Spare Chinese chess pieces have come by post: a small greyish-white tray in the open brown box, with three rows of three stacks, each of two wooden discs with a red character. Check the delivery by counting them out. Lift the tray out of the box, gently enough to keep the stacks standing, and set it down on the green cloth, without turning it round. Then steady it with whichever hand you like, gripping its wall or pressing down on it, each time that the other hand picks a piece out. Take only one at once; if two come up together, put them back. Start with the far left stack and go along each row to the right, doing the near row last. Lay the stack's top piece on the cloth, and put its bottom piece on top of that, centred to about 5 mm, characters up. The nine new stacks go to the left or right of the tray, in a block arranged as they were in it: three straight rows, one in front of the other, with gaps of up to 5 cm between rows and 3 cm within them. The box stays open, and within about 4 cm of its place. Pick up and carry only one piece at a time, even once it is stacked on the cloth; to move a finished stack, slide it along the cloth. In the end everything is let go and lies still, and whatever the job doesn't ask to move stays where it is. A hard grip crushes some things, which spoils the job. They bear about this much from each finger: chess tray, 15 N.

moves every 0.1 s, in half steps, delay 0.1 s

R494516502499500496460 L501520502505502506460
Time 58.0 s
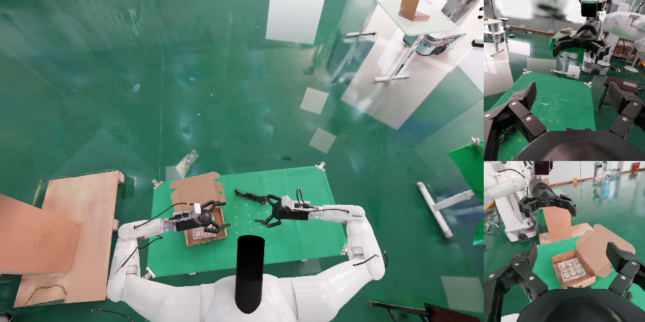C561 R509753323402515510512511599099e616737263 L485753319597514522524485404100e387740247

R488532504501500492460 L504538505509502513460
R482550506502498486460 L505558506515504521460
R480558507501498484460 L506568508520506525460
R485546506502498489471 L503556508517504520460
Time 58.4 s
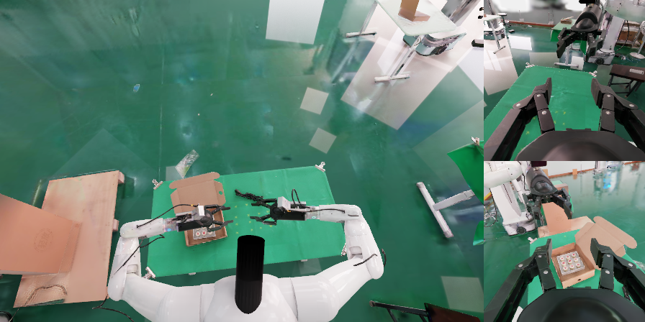C561 R506762323403524510512509599047e615738264 L486764320595524521523498403047e387740248

R486548508503498488483 L500554507516506518466e495488506
R484556509504498485495e498494514 L497564507518508524481e494486509
R486546508501500487500e498494511 L493554507512504521492
R490546507501500487500 L491550509517506520500
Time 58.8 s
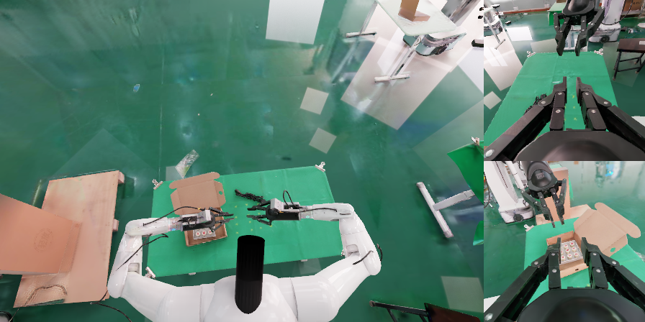C561 R503771324405531509512507599031e614738266 L486774321592534520518509402013e387739250

R491556509503498483500 L489566505518510524500
R491544504503498488500 L494554505514508519500
R490542507503498488500 L492548506516510518500
R492556506501498484500 L486562505518512524500
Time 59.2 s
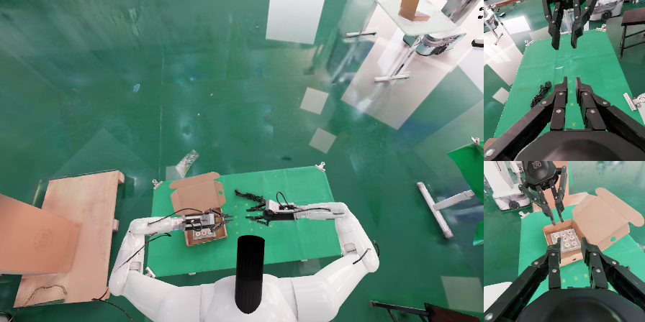C561 R502783325409542508512505599031e613738269 L484787322587546519509524403012e388739251

R492544506502498489500 L488548504511508519500
R495540506502498489500 L485544503514510519500
R496554508503496483500 L479558505518516524500
R495540506503496488500 L485546503513512518500
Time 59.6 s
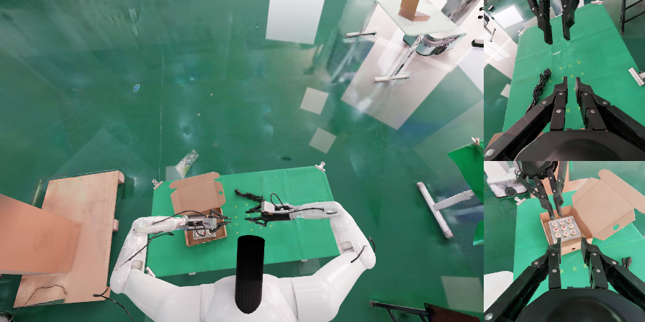C561 R502794326414551507510503599031e610739272 L480799322580558518496534406012e388739253

R495538506502498489500 L482542503513512518500e499492513
R500552507501498484500 L472556503515516524500e499490513
R499538506502498489500 L475542503511512519500
R499536506503496488500 L475538506511512519500
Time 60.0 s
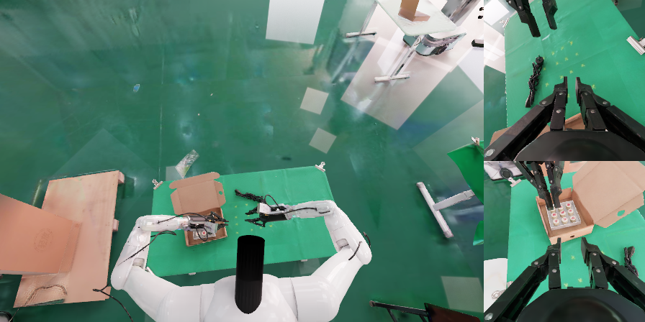C561 R502802327418558506509502600031e608739275 L476808321574566516484540410012e389738256

R503550508503496483500 L468550503515518524500
R499534506502498489500 L475536503510514517500
R502532506502498489500 L474534502510514517500
R507548507503496483500 L461546501513520525500
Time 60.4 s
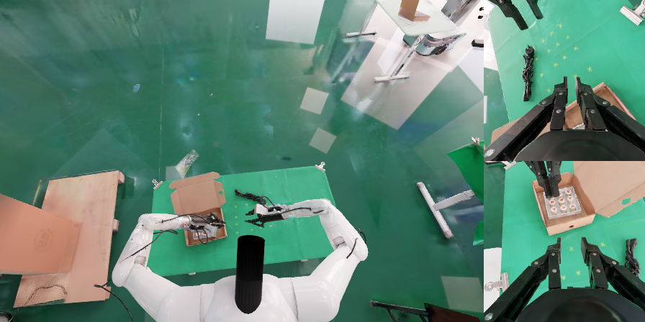C561 R502810327424565505507501600031e606740278 L471816321566574514469543415012e389738258

R504534505502496489500 L473534500510514517500
R503530508502498489500 L472528503509516516500
R510546507500496483500 L458542500509522523500
R514552505502494479500 L444540498510526527500
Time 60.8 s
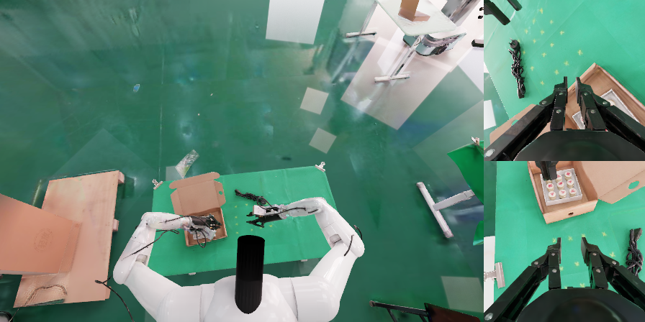C561 R505819328431572504506499600031e603740281 L464824321556582512452544424012e390737260

R514550505500494480500 L446528500510528527500
R516548506502494482500 L441522501508528529500
R517546507500496480500 L441518501507530527500
R521544505500494480500 L438516500507530527500e500470527
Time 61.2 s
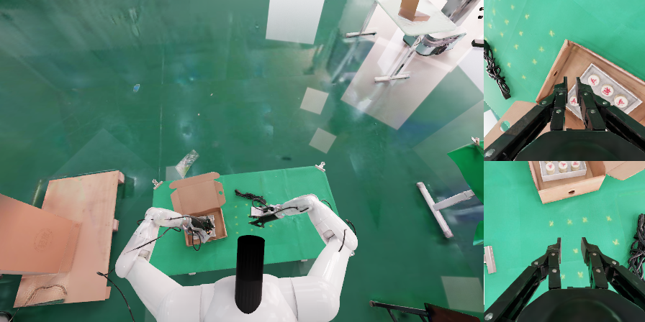C561 R509830329444583502502499600031e597740287 L450832319539592506428535440012e392735266

R521542505500494480500 L436518500506530525500e499468526
R524540505500494480500 L434516504506530525500
R524536505500494480500 L429518504504528526500
R525532507500494480500 L436518500503530525500
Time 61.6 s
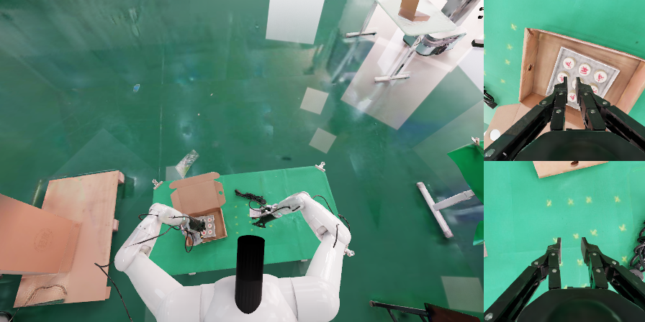C561 R514838330454589500498499600031e592740291 L439836318524597503413523456012e392731270

R522526504501494484500 L444516498501526522500
R515518504501496487500 L458512500502520516500e500476517
R514516502500498490500 L467508502501516512500e498474514
R511510505500498493500 L469502505501514512500
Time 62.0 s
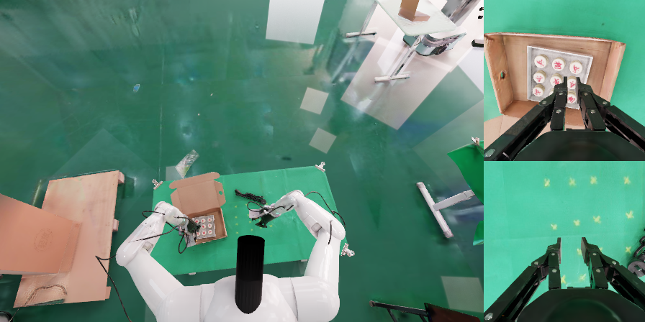C561 R518843331465594499495499600031e587739294 L428840316510599500404510474012e393729273

R514510502500498493500 L472504505500510510500
R510508503500498493500 L480504502500510507500
R506506501501498494500 L482504503501506504500
R506504501499498496500 L484504502501506504500e499482508
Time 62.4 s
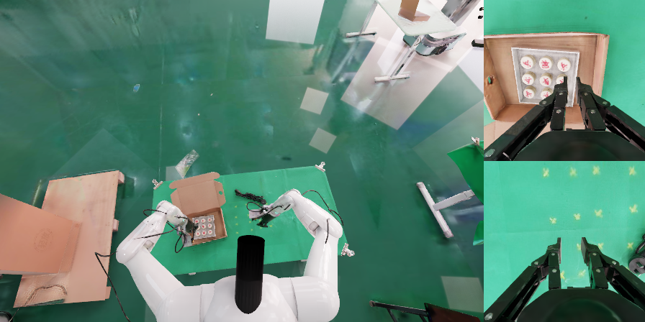C561 R520845331469595499494499600031e585739296 L423841316505600499402505480012e394727275

R508504501 L484504502499506506500e498480511
R507504503499498496500 L482500506500506507500
R506504501 L486500508501506504500
L494500505
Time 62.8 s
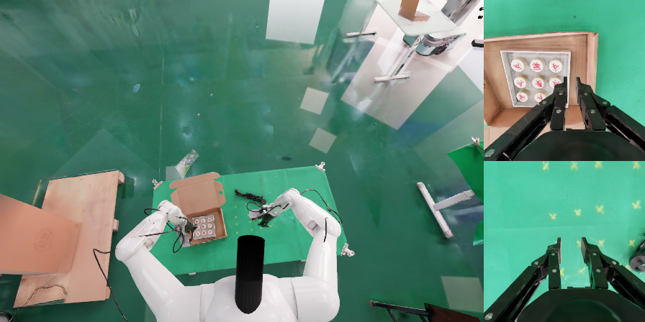C561 R521846331471596498493500600031e584738296 L420842316501600498401501485012e394725276

L497498502
hold
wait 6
L503518490
L508534480498502501500
